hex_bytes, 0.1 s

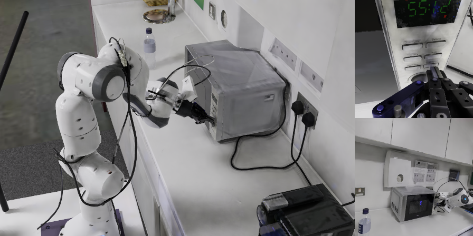R 137 1079 1426, 84 53 11, 13 0 -99, 0. Camera 1201, 0 60 80, 100 0 0

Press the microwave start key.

7A981C779800800800FFD
